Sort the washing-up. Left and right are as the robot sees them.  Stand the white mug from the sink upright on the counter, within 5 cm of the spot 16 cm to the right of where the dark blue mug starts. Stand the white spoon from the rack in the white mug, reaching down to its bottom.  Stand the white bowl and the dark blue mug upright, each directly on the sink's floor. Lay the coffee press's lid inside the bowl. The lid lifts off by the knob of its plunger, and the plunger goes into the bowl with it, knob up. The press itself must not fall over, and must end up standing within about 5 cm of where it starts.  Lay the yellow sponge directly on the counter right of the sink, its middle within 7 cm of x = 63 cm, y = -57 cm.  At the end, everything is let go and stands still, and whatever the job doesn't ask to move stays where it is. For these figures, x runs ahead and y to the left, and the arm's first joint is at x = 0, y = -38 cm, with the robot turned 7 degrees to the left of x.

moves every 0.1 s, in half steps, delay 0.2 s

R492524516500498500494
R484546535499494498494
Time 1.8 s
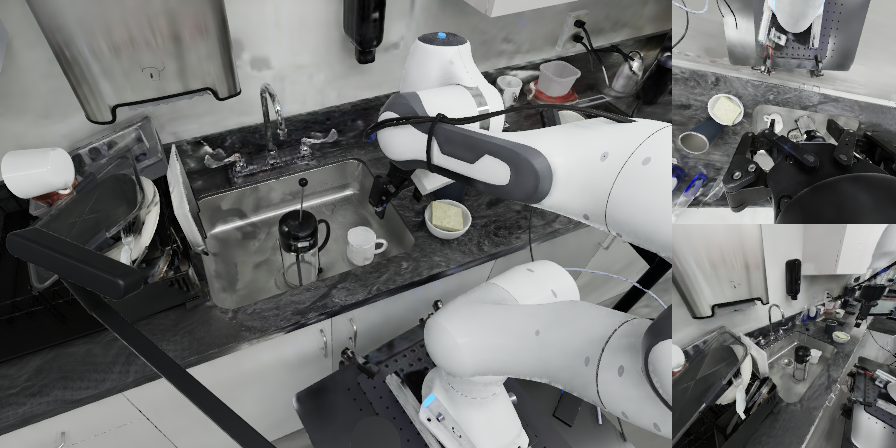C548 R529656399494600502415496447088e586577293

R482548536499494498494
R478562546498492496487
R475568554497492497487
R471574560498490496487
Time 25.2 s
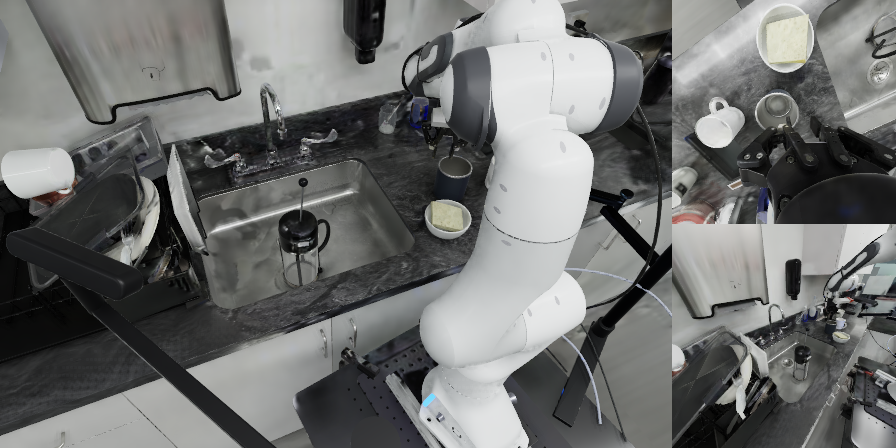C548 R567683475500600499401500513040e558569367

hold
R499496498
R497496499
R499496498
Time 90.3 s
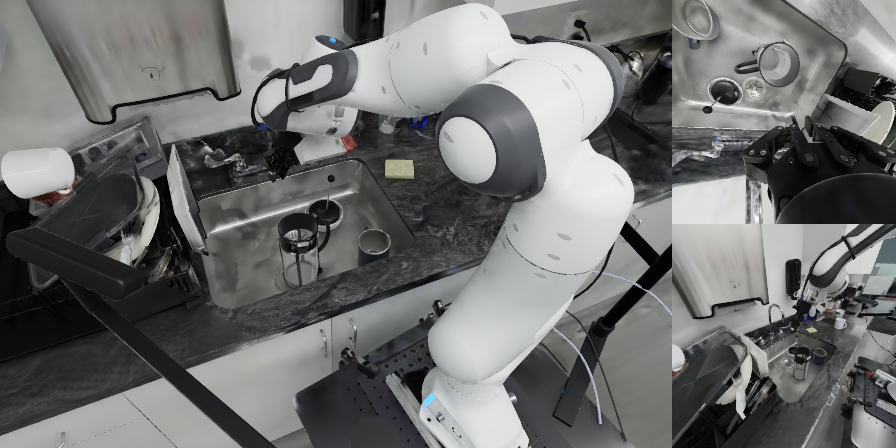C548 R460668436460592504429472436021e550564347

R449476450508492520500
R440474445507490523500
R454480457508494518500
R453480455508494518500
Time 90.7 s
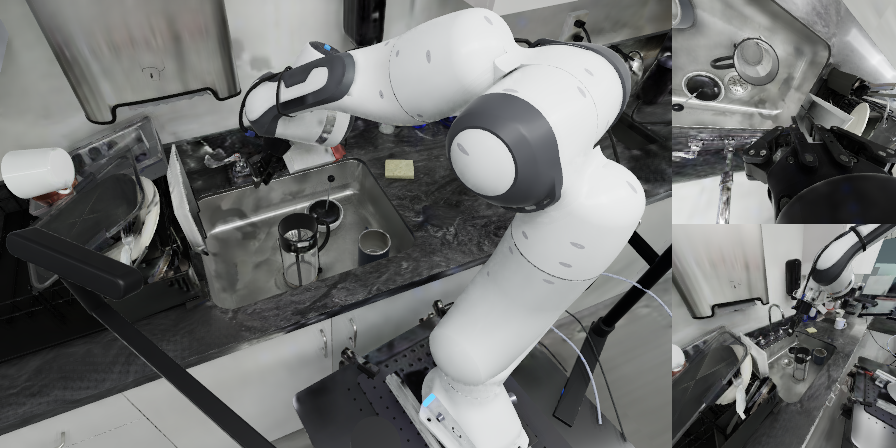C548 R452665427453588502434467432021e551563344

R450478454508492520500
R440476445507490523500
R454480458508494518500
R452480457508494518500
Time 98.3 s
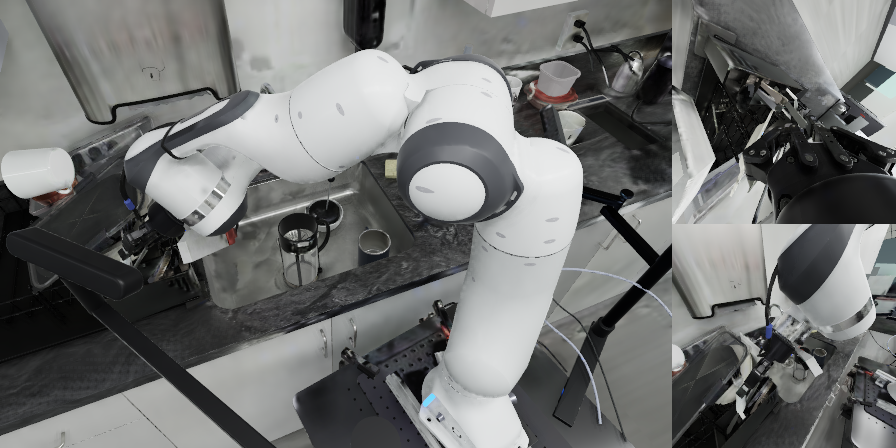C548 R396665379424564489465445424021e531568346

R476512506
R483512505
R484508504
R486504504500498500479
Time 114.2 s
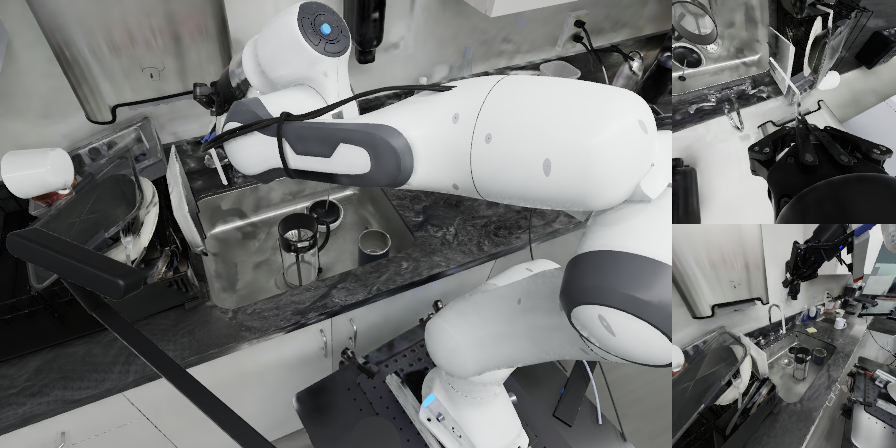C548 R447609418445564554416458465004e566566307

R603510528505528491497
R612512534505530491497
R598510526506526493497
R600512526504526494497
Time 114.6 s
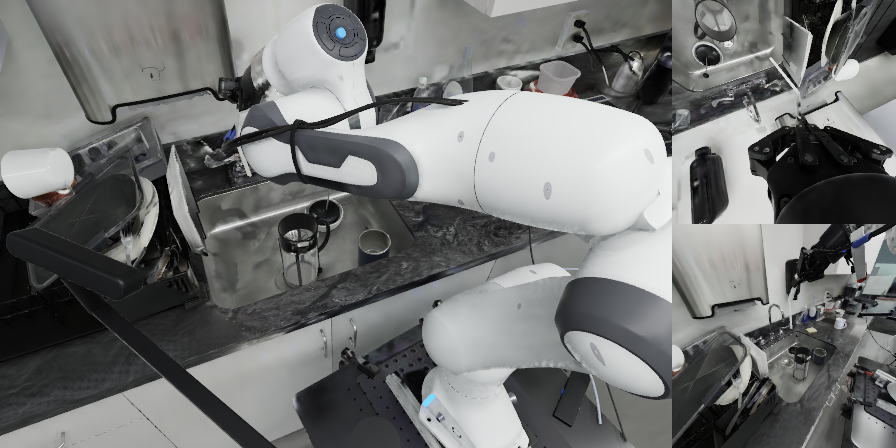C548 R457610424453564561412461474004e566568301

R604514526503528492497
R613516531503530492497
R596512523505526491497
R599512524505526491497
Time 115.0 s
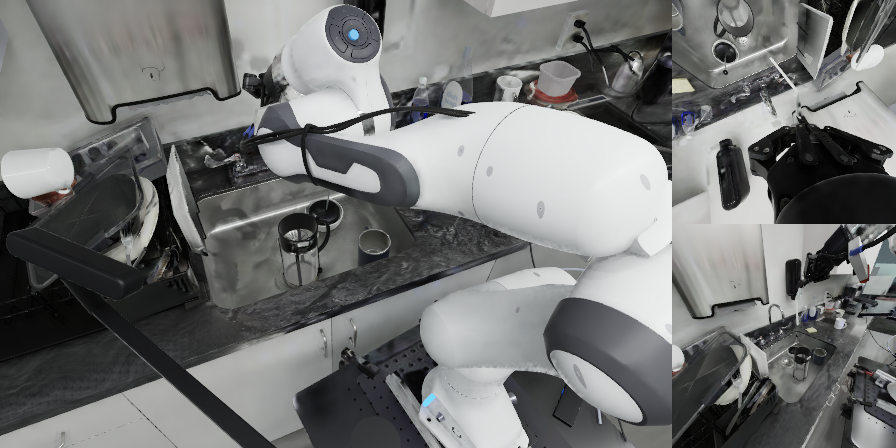C548 R469611430462565566409463483004e564570297

R601514523505528491497
R610514530503530492497
R596512523504526494497
R598512522503526492497
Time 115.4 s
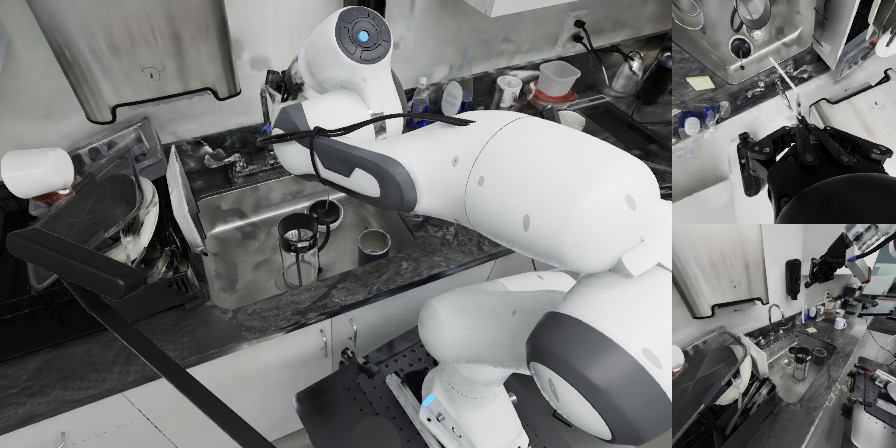C548 R479613436471565570406466493004e561572294

R601514523503528492497
R608516526503530492497
R595512519503526492497
R597514520503526492497
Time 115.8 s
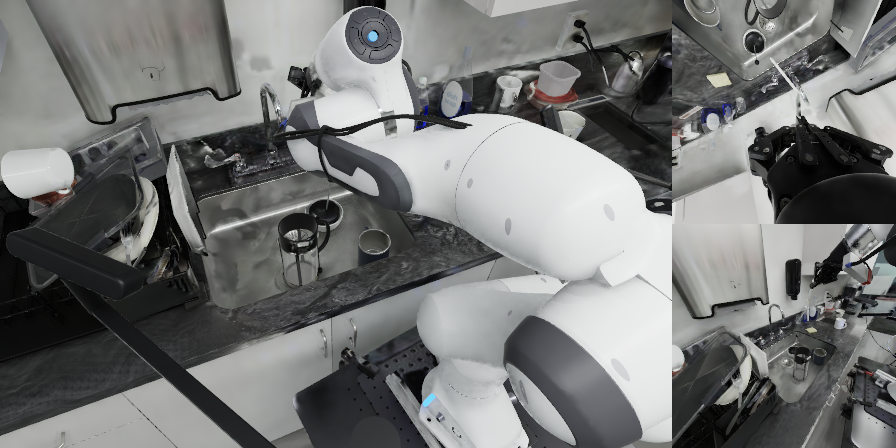C548 R491614441480565573405468504004e557573292

R600514521503526492497
R608516524504530490497
R592512518503526492497
R594512517503526492497
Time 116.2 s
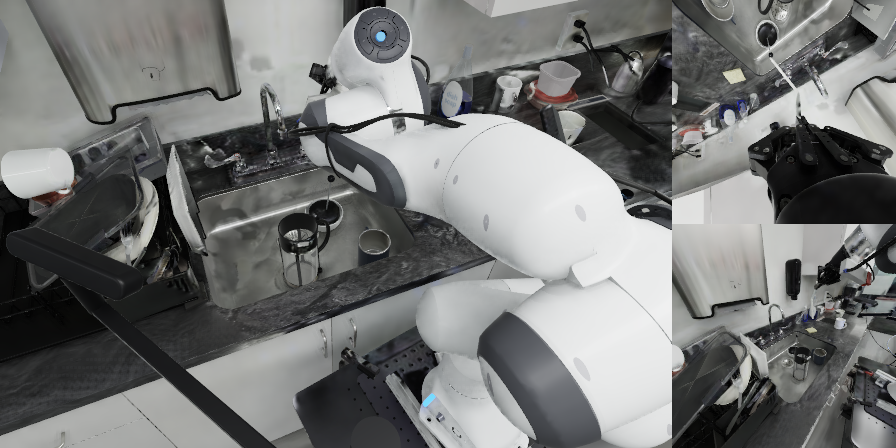C548 R502616447490565575405470514004e552574292

R596512518503528492497
R607514522504530490497
R591512516503526492497
R592514518503526492497
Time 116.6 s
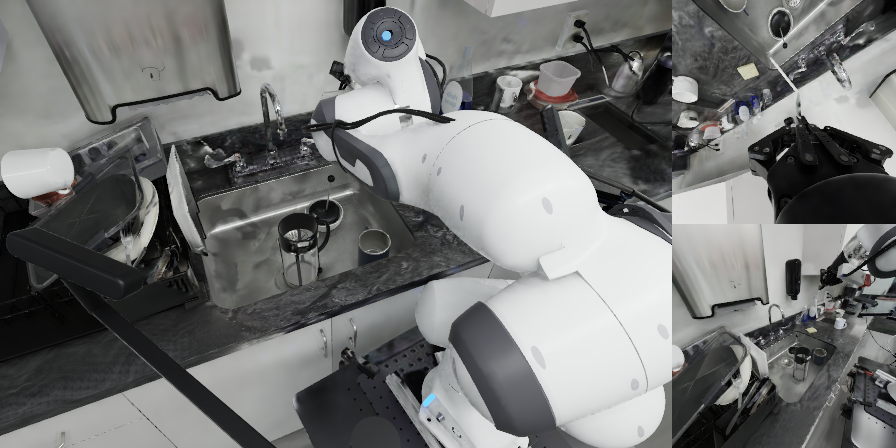C548 R513618452500566575407473524004e547574293

R594514522503526492497
R602516527502528490497
R586514520503524492497
R586514525503524492497
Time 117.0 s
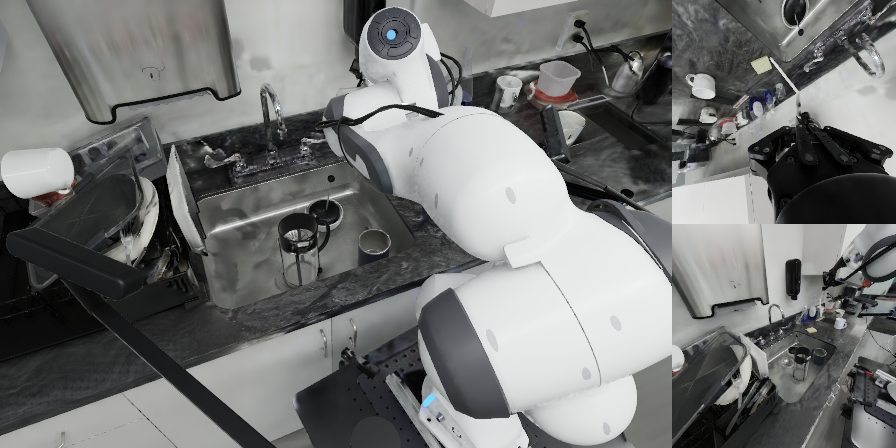C548 R525620456511565575409476535004e541574295

R586516529503524492497
R593516537503528492497
R577512533502522495497
R578512537502522495497
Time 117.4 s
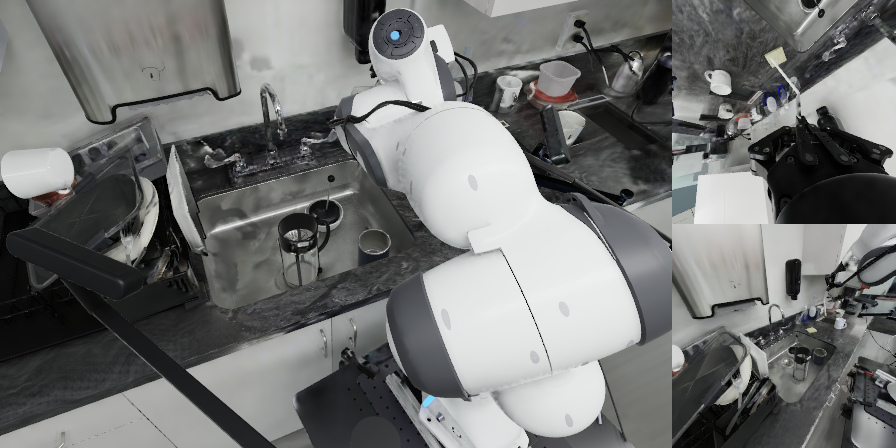C548 R537622460523565573413479546004e535575298

R580512540502522495497
R588512545502526495497
R573510539502522495497
R574510543500522496497
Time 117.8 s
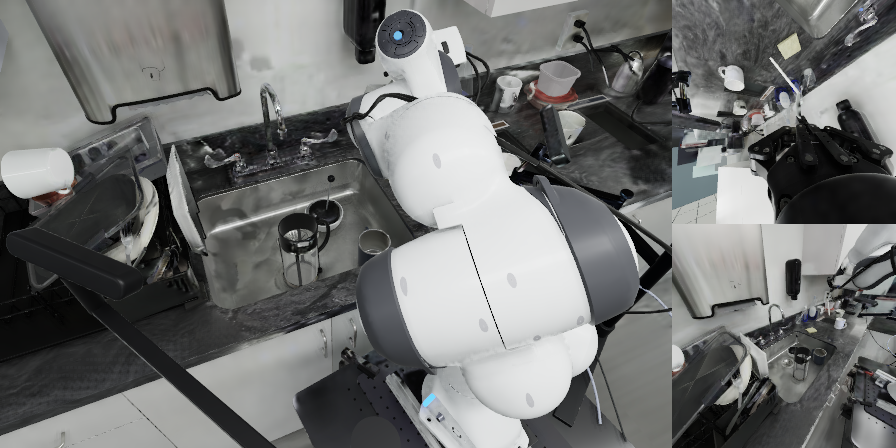C548 R548625464533564569419482556004e529574304

R577512544500524496497
R587514546500526496497
R575512538500522496497
R577512539500522496497
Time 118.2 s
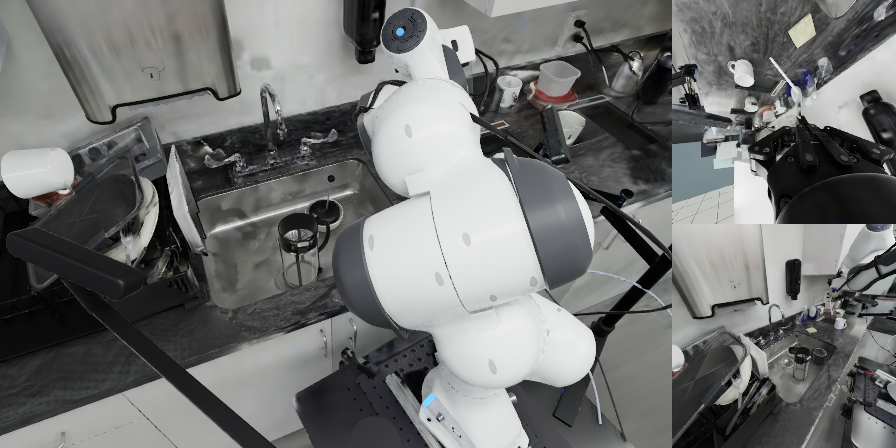C548 R558627469543563564426484565004e524574313

R579512539500524494497
R587514542498528494497
R573512535498524494497
R577514535496526495497
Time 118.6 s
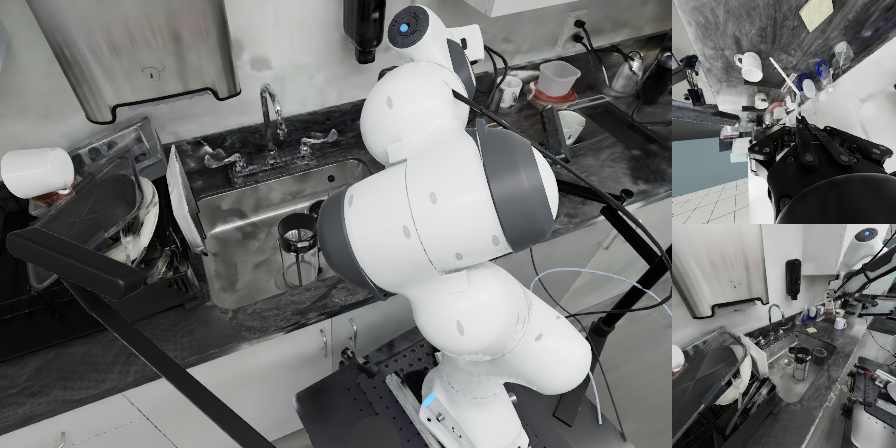C548 R569629475552562559433486573004e520573323

R581516533496528495497
R591518536496530495497
R575514529496526495497
R578518530496526495497
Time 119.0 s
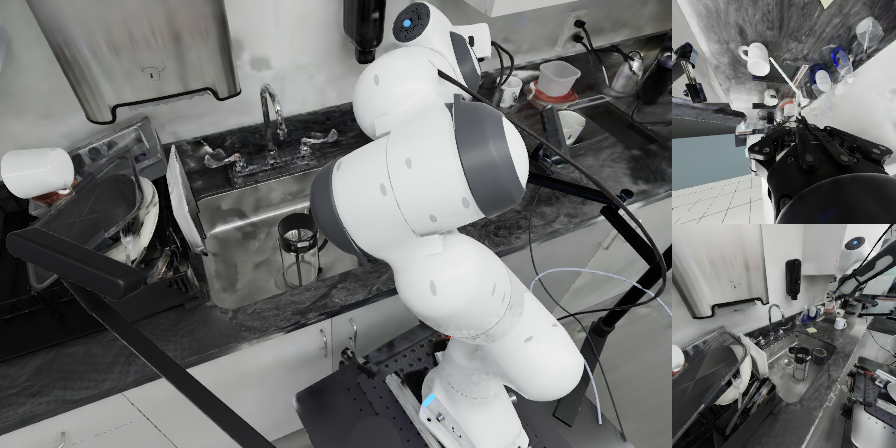C548 R580631480560562551443489581004e518574334

R580522531494528496497
R586526534493530494497
R574522527496524495497
R566524524496522495497
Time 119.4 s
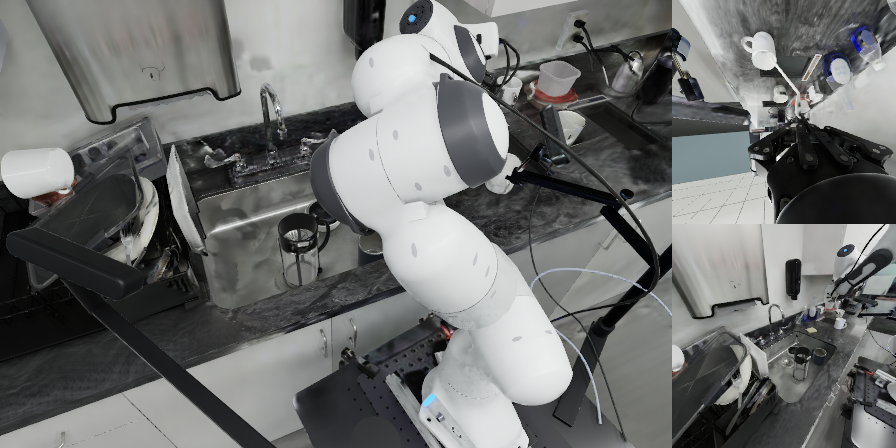C548 R590635485567561542453491588004e517576346

R559526517496520495497
R551528513494518496497
R548526510496518495497
R544522507495516493497
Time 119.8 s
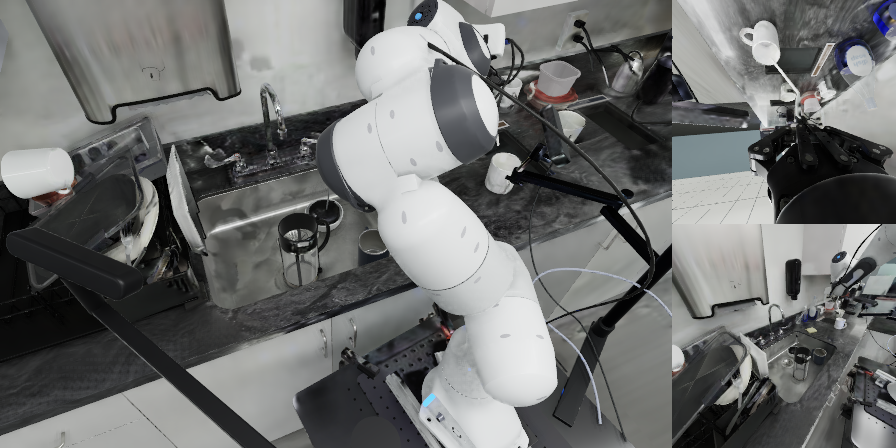C548 R598639489571561535461493592004e518577356

R538514502497512493497
R530514498497510493497
R526514494497510493497
R523518493497510493497
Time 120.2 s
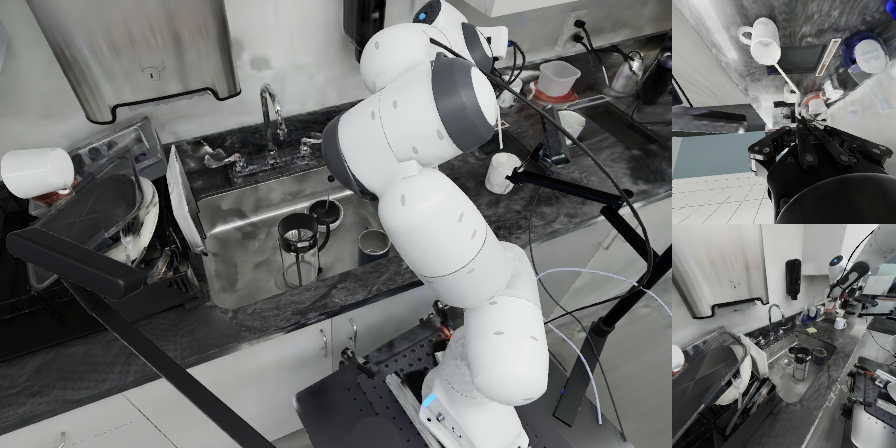C548 R602642492572562532465493593004e519579361

R523520493496508491497
R526520494496508491497
R525514492498508490497
R525508492498508490497
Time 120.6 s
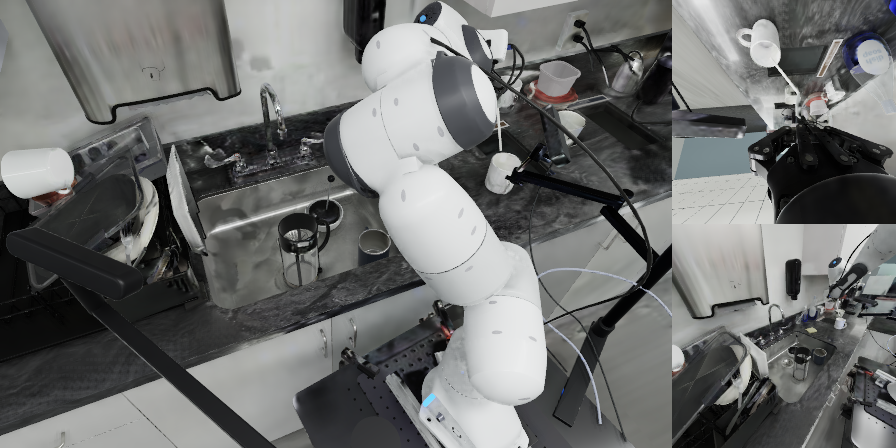C548 R602644492572563530466493594004e520579363

R523502493498508490497
R521500493498506490497
R520500492498506490497
R522502491498506490497
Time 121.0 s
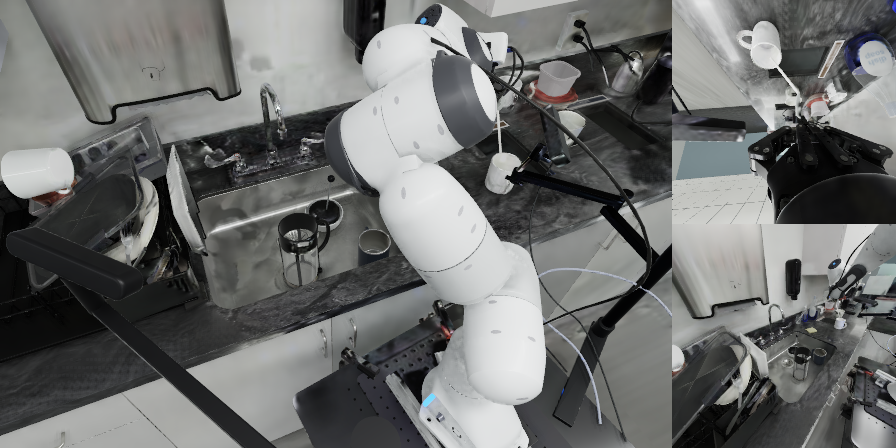C548 R602645492572563530467493594004e520580364

R518502492498506490497
R514502492499504492497
R507502495500504494497
hold
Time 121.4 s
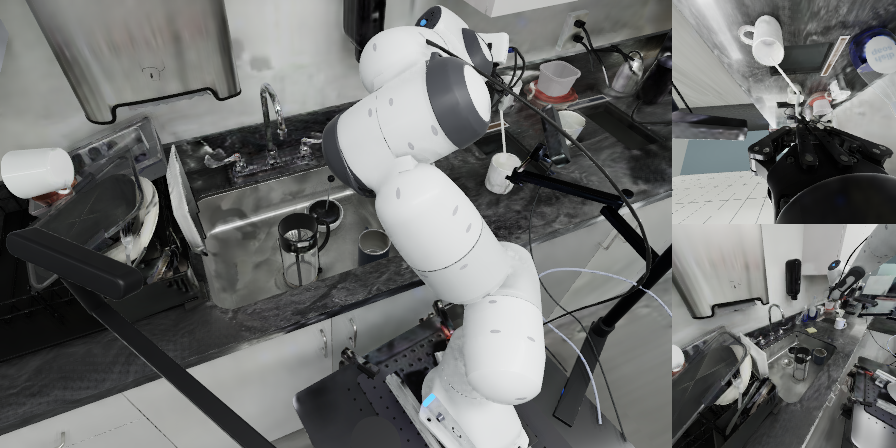C548 R605645491574561528468495595004e518581365

hold
hold
hold
hold
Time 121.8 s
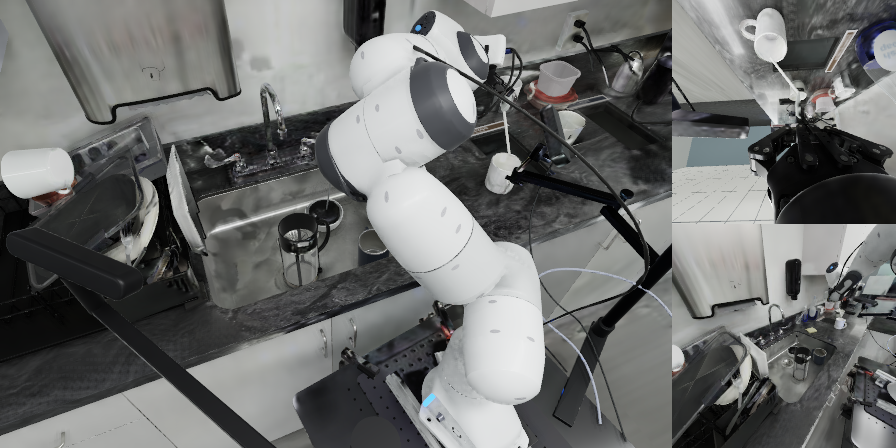C548 R605645491577558527469497595004e516583365

hold
R499528498
R500554496
R505582491
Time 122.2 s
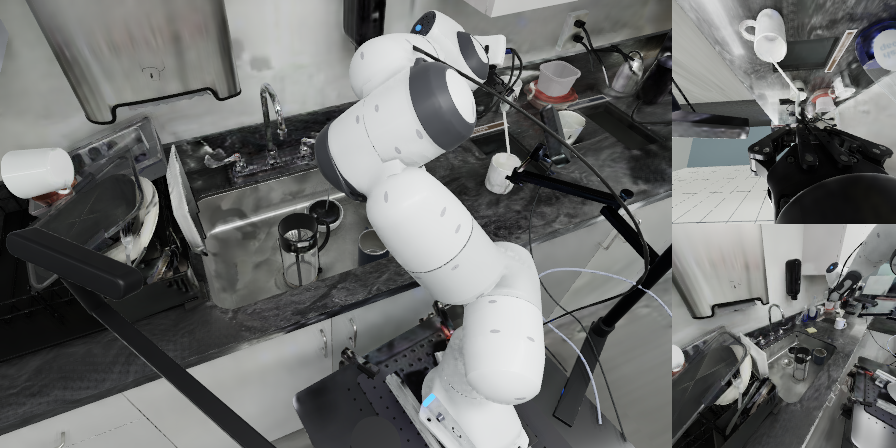C548 R605646491576559527470496595004e516583366

R508594488
R512586488
R514572488
R511556491503496497497
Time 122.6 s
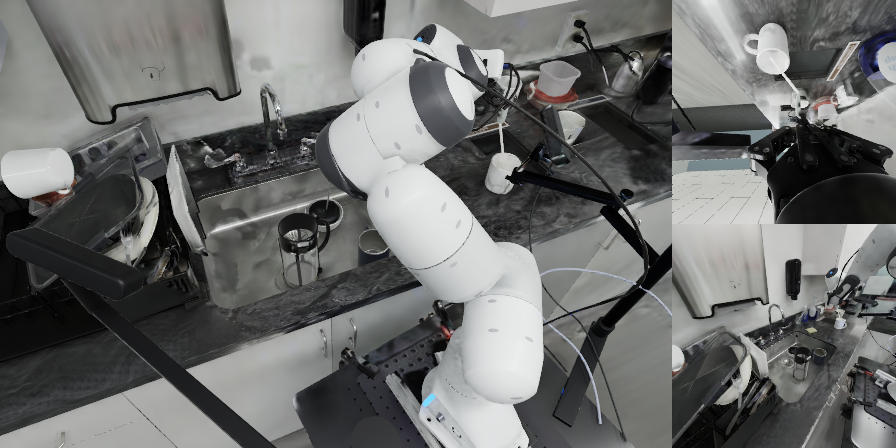C548 R606657489575561525471497596004e516585368

R508544494503496497497
R504532498503496497497
R502526499506496498497
R502524499506496498497
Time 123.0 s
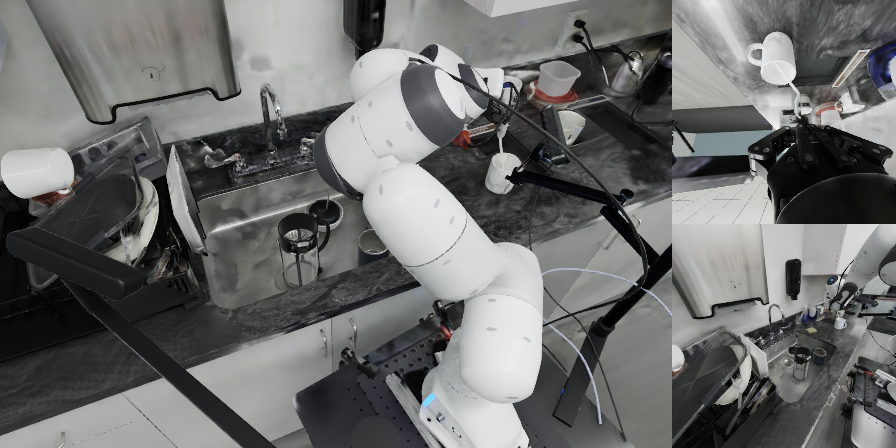C548 R608665487575561525471497596004e515587370

R502524499506496498497
R502522499
R502522499
R502522499
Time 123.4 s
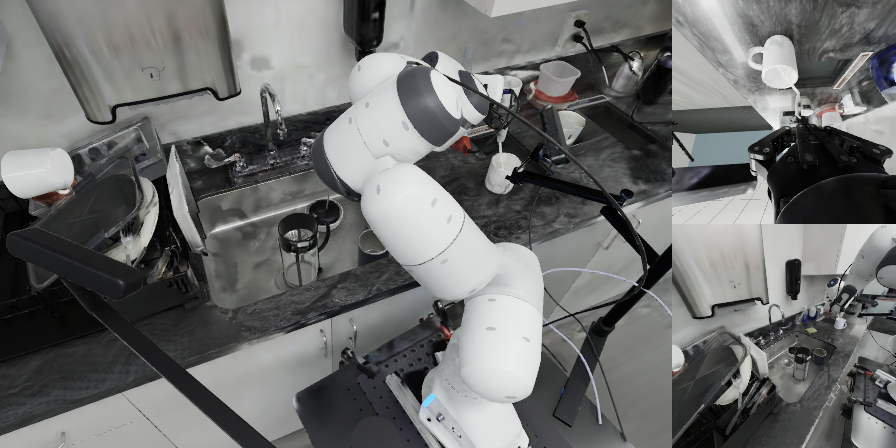C548 R608667486575561525471497596004e514588371

R500518500
R500514500
R499510503
R497506503
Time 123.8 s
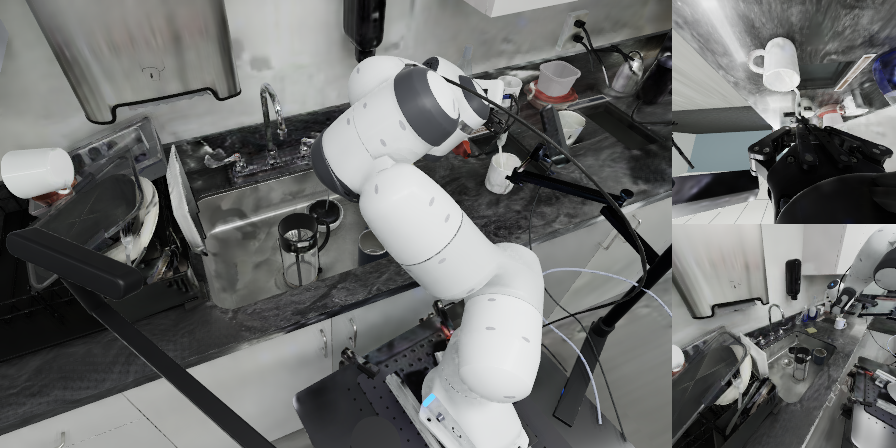C548 R609670486575561525471497596004e513589372

R497506503
R497506503
R497506503
R498504501
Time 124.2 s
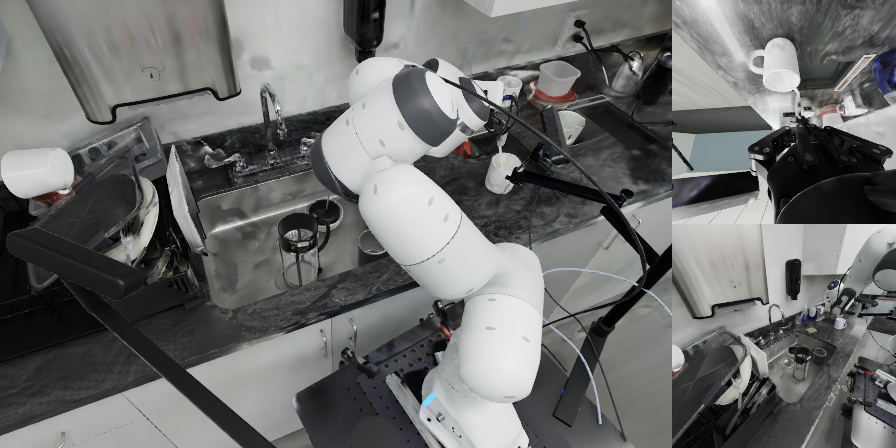C548 R608670486575561526470496595004e513590372

hold
R498498501499500498523
R498498501500500500523
R498498501498500501523
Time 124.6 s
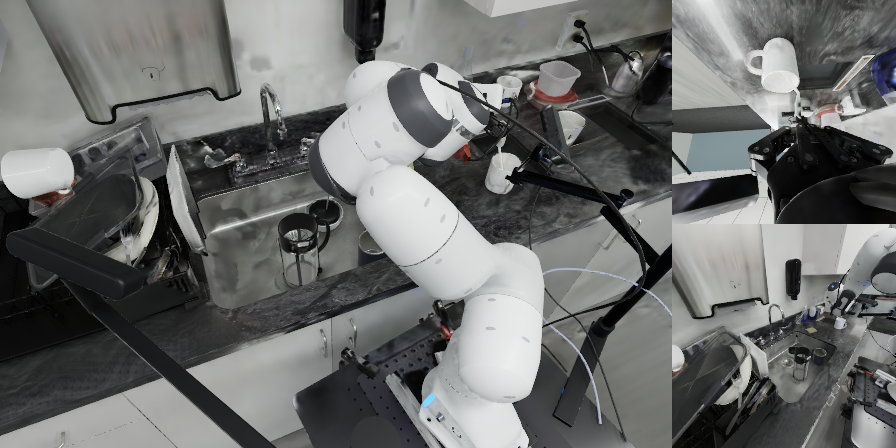C548 R608671486576560527469495595004e512591372

R498498501498500501510
hold
hold
hold
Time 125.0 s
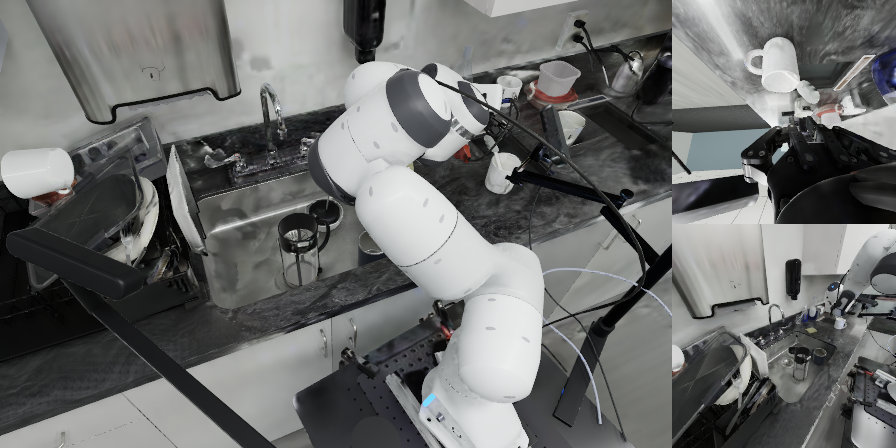C548 R609671486576559527469496595027e512591372

hold
hold
hold
hold
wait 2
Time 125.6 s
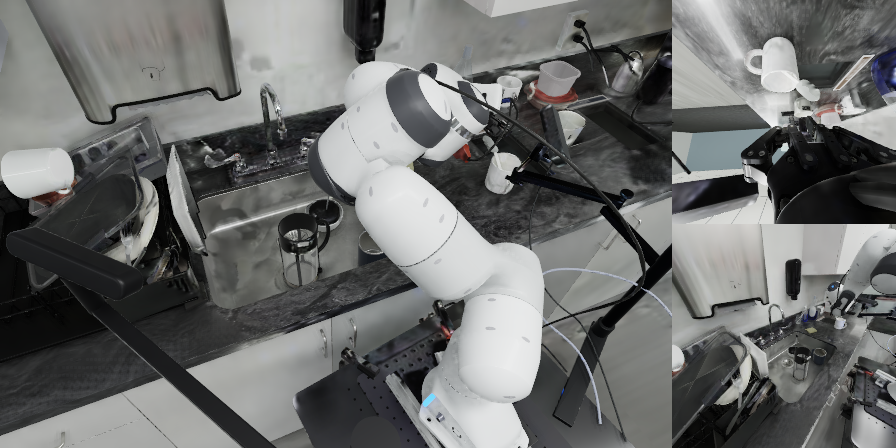C548 R608670487576559528469495595027e512591372

hold
hold
hold
hold
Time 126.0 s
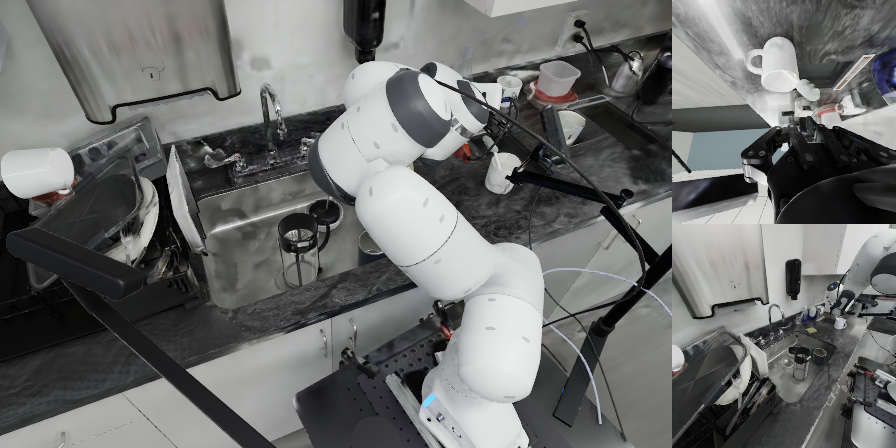C548 R608670486576559527469496595027e512591372

R482488492
R467476488
R464458487501500502508
R469446487501500502508
R482418488502500504530
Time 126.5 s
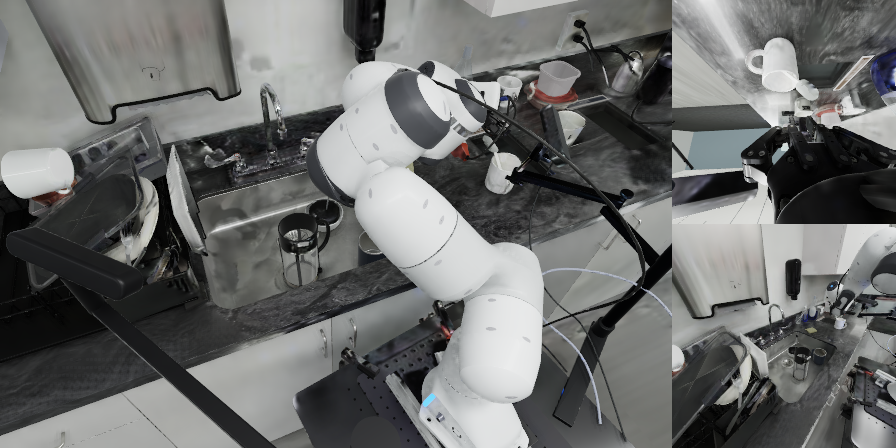C548 R606668486576559527469497595027e511590370

R494396490502500504523
R499394492500500504535
R498402494500498506522
R496440495500498506512
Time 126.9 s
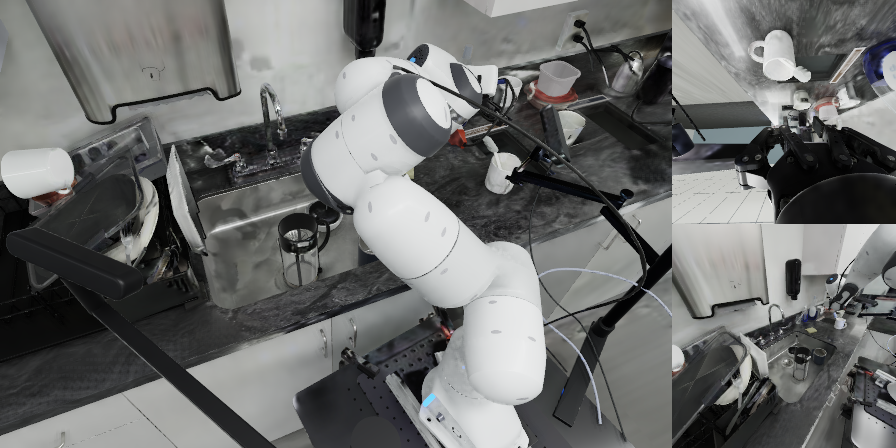C548 R604654485577558527470497595058e511587364

R497472497
R498494496
R498502496
hold
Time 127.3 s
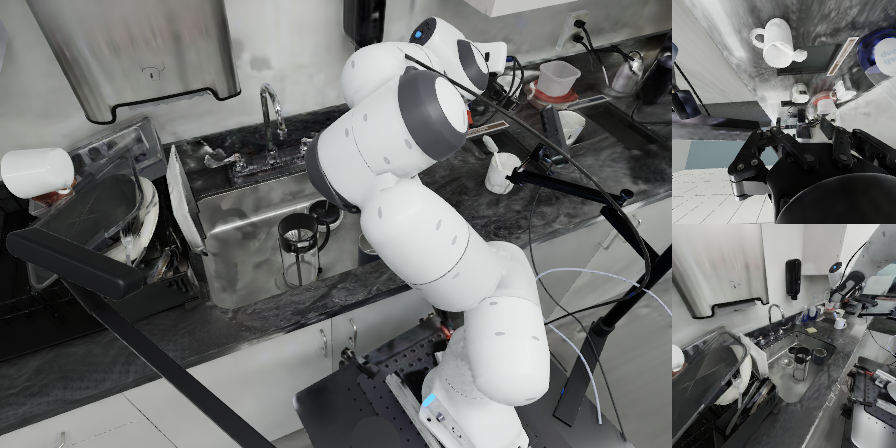C548 R604647485575560527469496595071e513583360

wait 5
R500500496
R501500497
hold
hold
hold
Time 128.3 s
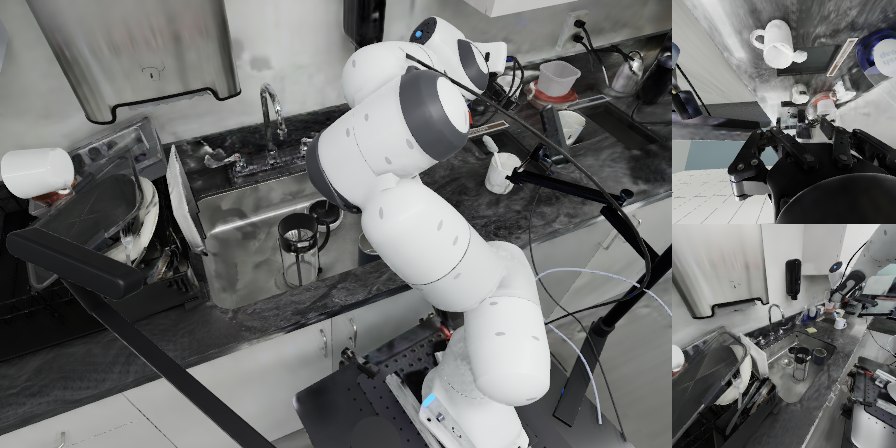C548 R603646485575560527469496595071e513583360

hold
hold
hold
hold
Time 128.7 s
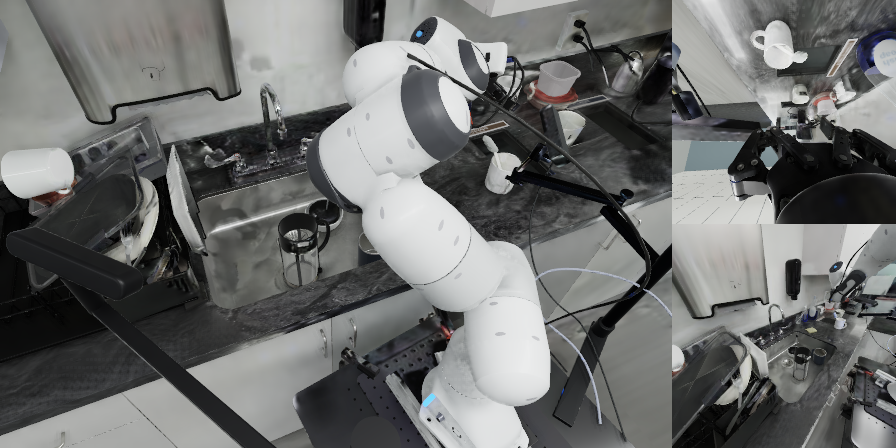C548 R603647485575560527469496595071e513583360

hold
hold
hold
hold
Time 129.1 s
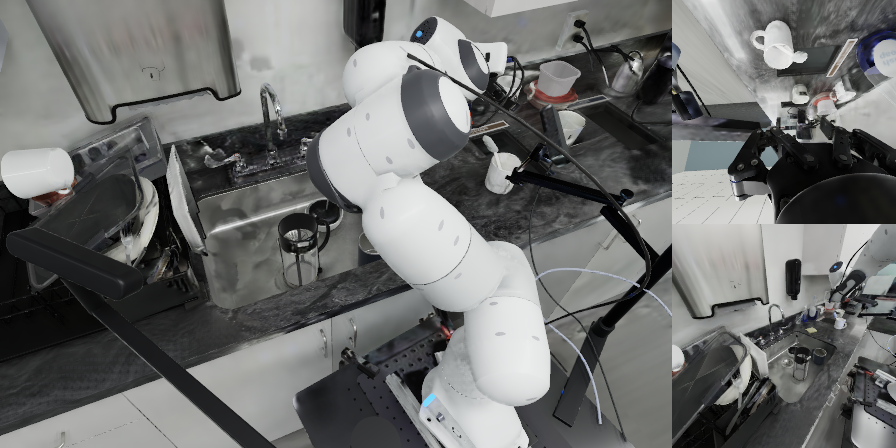C548 R603647485575560527469496595071e513583360

hold
hold
hold
hold
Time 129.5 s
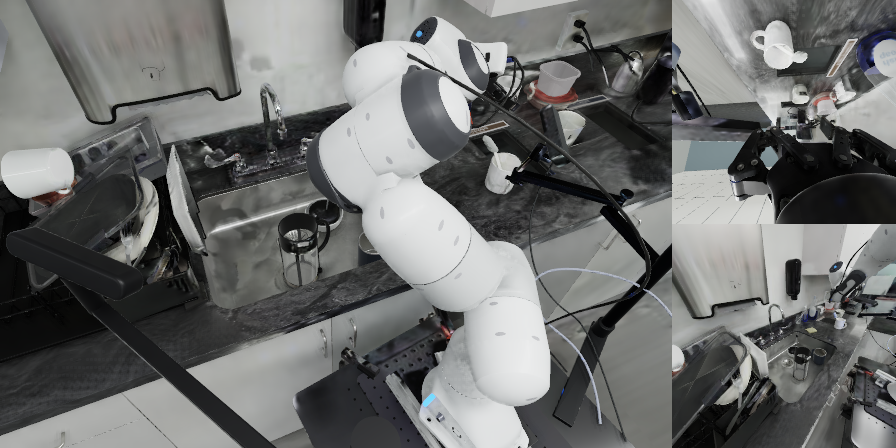C548 R603647485575560527469496595071e513583360

done
